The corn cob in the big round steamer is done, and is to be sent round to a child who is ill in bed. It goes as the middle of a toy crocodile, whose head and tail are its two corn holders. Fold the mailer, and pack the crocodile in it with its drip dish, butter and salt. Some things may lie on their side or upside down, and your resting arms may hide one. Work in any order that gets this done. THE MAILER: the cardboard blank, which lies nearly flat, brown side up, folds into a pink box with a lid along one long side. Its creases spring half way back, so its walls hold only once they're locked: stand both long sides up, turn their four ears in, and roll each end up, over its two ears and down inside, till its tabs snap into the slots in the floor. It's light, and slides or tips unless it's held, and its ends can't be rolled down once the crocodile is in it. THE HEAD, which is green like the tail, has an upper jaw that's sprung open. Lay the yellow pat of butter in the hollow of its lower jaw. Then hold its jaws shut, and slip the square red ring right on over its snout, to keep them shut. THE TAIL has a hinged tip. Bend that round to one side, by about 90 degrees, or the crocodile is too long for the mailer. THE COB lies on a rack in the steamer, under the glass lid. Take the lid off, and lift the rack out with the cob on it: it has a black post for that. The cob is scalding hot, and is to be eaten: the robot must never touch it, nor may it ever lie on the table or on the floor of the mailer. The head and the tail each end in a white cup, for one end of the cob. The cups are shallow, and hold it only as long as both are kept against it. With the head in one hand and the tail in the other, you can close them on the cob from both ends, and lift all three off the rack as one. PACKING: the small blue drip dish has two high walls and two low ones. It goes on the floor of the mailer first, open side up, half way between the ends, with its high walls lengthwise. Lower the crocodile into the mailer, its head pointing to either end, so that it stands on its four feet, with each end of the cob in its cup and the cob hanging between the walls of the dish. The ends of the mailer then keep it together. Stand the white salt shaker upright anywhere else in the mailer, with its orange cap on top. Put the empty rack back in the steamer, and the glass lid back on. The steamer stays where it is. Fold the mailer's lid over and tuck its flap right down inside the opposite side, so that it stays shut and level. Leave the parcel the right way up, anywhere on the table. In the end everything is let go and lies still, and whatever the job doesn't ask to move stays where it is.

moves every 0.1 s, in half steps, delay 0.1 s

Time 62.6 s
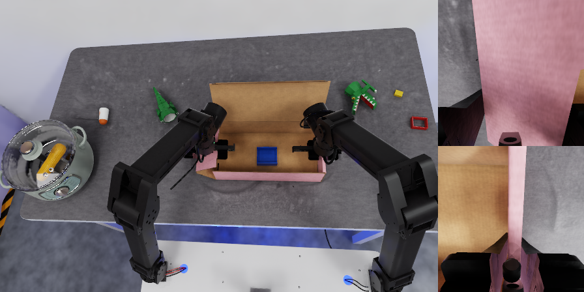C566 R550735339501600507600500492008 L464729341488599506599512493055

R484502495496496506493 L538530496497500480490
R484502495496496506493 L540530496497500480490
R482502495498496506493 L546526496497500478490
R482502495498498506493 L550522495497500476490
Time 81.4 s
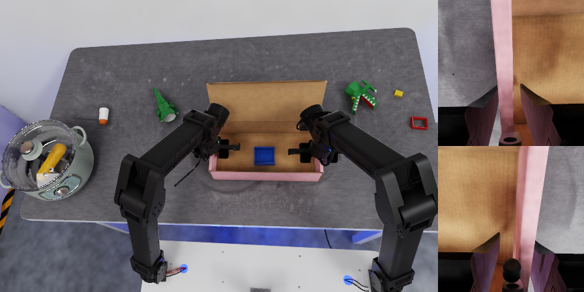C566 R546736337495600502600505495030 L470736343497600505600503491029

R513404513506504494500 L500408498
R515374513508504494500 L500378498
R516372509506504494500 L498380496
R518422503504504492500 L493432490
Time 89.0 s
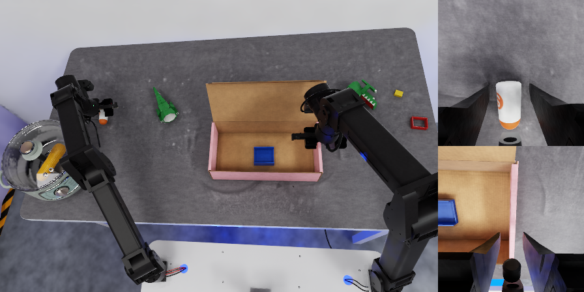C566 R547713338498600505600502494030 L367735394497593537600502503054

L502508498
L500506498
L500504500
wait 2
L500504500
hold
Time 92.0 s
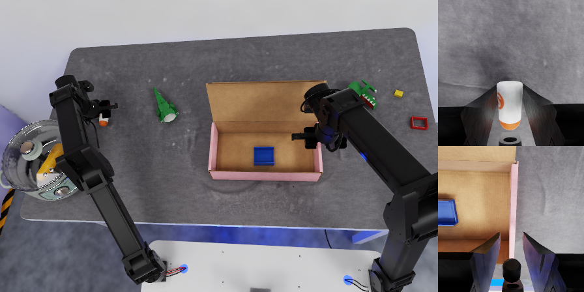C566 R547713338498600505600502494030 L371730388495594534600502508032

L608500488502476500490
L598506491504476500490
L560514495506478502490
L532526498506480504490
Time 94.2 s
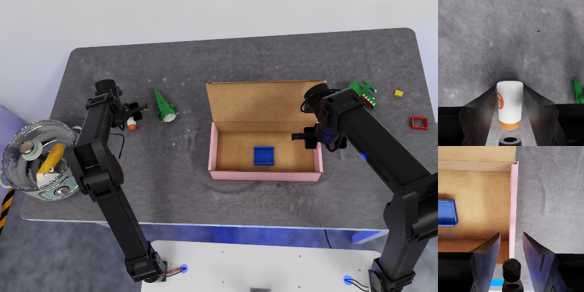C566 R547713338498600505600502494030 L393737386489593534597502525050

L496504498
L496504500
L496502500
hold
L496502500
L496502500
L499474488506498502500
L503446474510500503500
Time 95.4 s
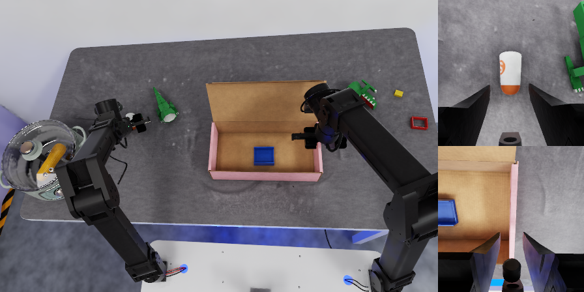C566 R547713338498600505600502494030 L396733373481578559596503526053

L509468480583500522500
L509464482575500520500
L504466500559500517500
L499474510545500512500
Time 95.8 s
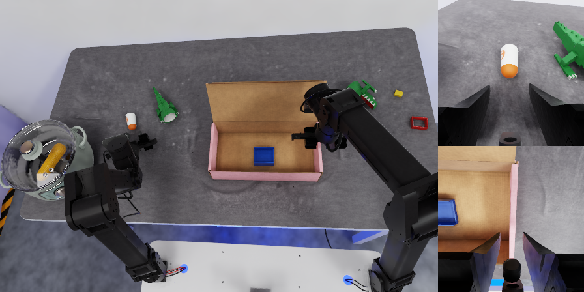C566 R547713338498600505600502494030 L398732368474544586596503528053

L497478512528500507500
L498482506514500503500
L500488502
L500494500
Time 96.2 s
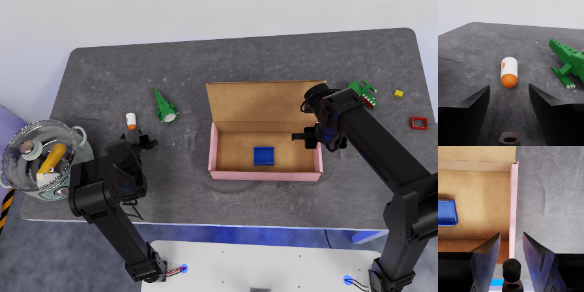C566 R547713338498600505600502494030 L397729369473533590596503528053

L500496500
hold
L500496498
L500496498
L500496500
L500496500
L500496500
L500496500
L500496500
L498500506500502500500
L497504514500506500500
L492512532500506500500
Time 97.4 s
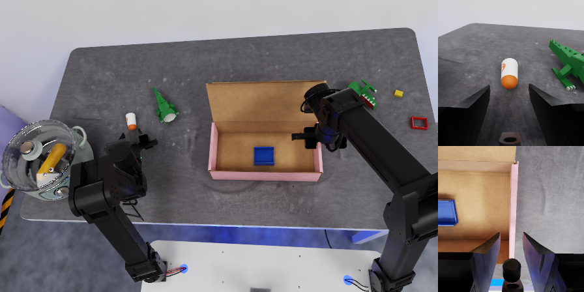C566 R547713338498600505600502494030 L397729370474532591596502527053

L492516540
L494514532
L495512526
L497512524
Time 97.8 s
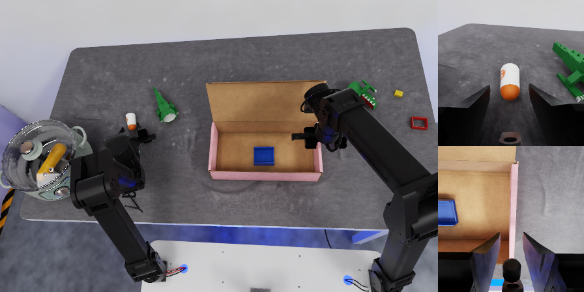C566 R547713338498600505600502494030 L395731377475532591596502526053

L499510520
L499510516
L501510516
L501510516
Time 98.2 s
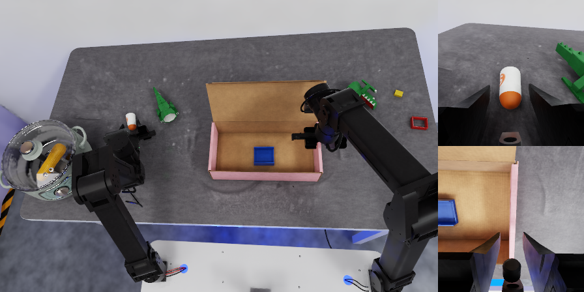C566 R547713338498600505600502494030 L394732381475532591596502526053

L501508514
L499508514
L501506510
L502506504
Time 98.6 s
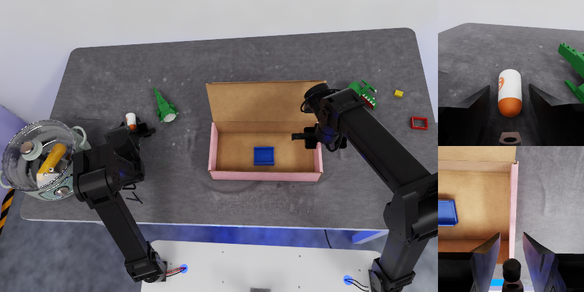C566 R547713338498600505600502494030 L393733383475532591597502526053

L502504500
L504504500
L502504500
L502504500
L504504500
L504504500
L502504500
L504504500
L502504500
L502504500
L504504500
L502504500
L502504500498502500460
L504504500498502500460
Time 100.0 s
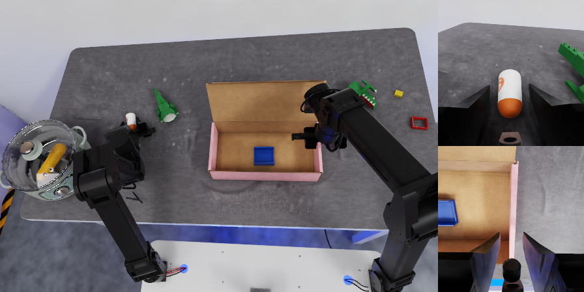C566 R547713338498600505600502494030 L393733383475532591597502526046

L502504500498502500460
L502504500500502502470
L502504500500502502470
L502502500500502500470
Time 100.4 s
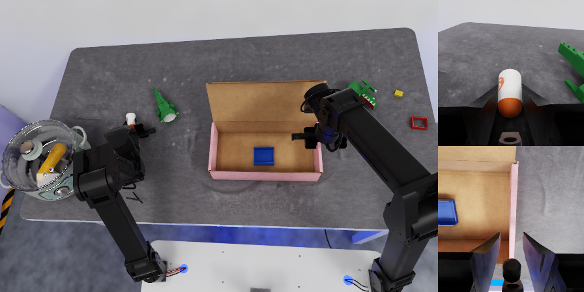C566 R547713338498600505600502494030 L393733383475532591597502526031

hold
L502504500
hold
hold
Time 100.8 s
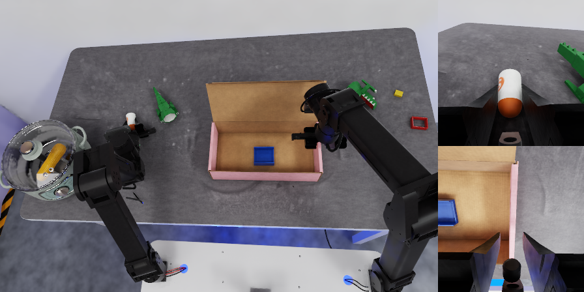C566 R547713338498600505600502494030 L394733383475532592597502525031

hold
R525490477506494504500 L508470496494504508490
R550480455512488507500 L514436491489506513490
R573466436521482511500 L546416468476522537490
R580464428527480511500 L575426444461534556490
R584462422528480507500 L596438429453546568490
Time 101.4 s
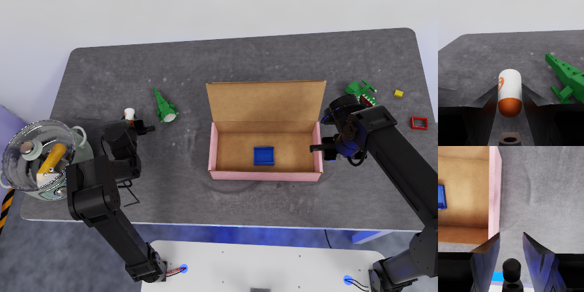C566 R559708328494599514600507499030 L399720379479537591597518516031

R584462424530482502500 L598442425452552575490
R575468430528486501500 L600454429454560574490
R565472439526490497500 L603462435454566574490
R551478447520494495500 L607470442460572572490
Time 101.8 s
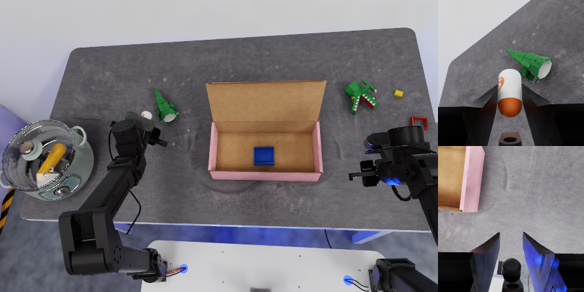C566 R577700312492594534600506507030 L422707365492556583572560466031

R544480456516496495500 L609478446466576570490
R521490475508496500500 L612490452471580568490
R502496492504496502500 L614492458475582565490
R492500500 L617500468479584563490
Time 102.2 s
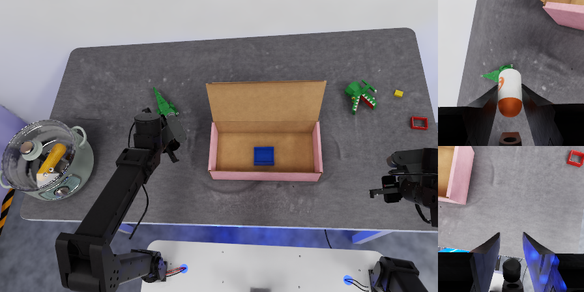C566 R583697306494592540600503508030 L444705355505570571515570430031

R494498502 L615508474481586563490
R494498502 L613518482483586561490
R494498502 L614520488485588561490
R494498502 L614528496485590559490
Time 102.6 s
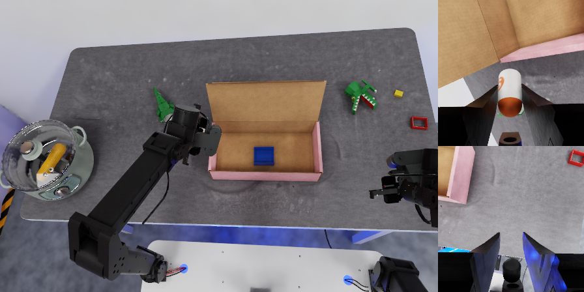C566 R583697306494592540600503508030 L466708352513581557450555433031

R494498502 L612534500487592559490
R494498502 L608544506487590559490
R496500502 L609550510487590559490
L593554509487584553490
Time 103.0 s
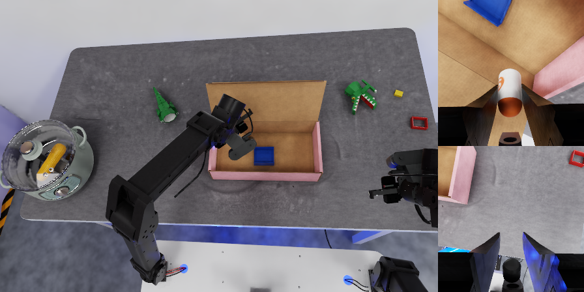C566 R583697306494591540600503508030 L486714354512589544410529467031

L576554506486578549490
L540560500490550533490
L512568493493528520490
L498560496497512510490
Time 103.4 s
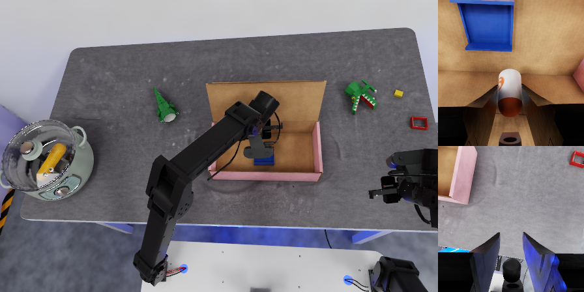C566 R583697306493591540600504509030 L499725357507594534400505505031

L498550500498504504490
L498526498
L496510496
L494510494
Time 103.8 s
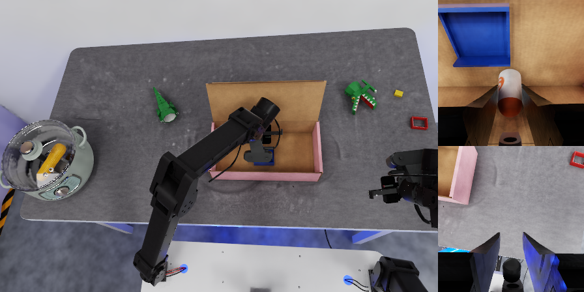C566 R583697306493591541600504509030 L499732357506594534400503508031

L494510494
L494508494
L496510494
L494510494
L494508494
L494508494
L494510494
L496510494
L496508494
L494508494
L494510494496500504514
L494510494496500504512
L494510494496500504509
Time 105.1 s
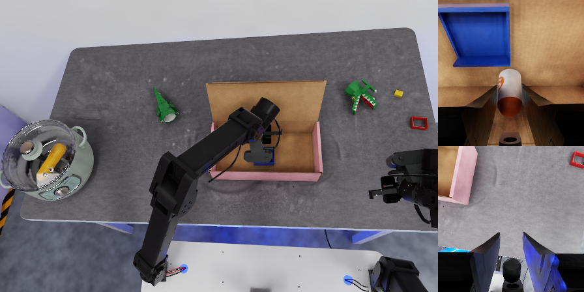C566 R583697306493591541600504509030 L499733357506594534400503508041

L496504494
L496504494
L496502496
L498502496
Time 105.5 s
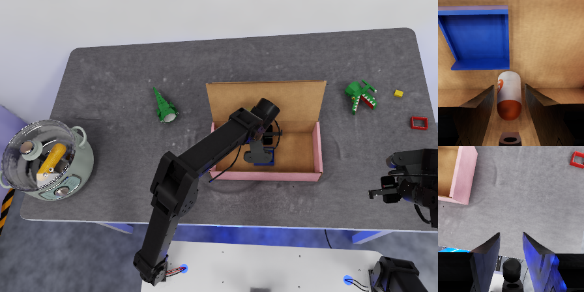C566 R583697306493591541600504509030 L499733357505594533400503508041

L498502496
L495470484
L495436474
L470408469
L442400471
L401426477
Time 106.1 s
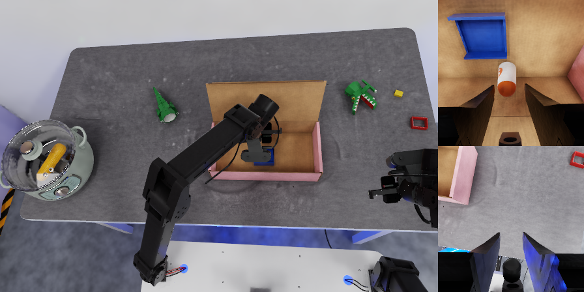C566 R583697306493591541600504509030 L494718353506594535400503508041

L373454485
L371474489496486498500
L381480490498470492500
L408486493499440482500
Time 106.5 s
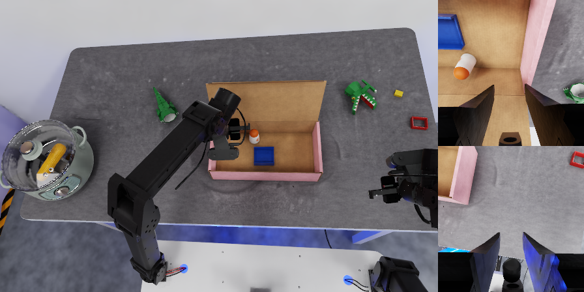C566 R583697306493591541600504509030 L472711351503594534400503500041

L426492494499414474500
L434498493498400468500
L429500492500396468500
L432498494502396468500
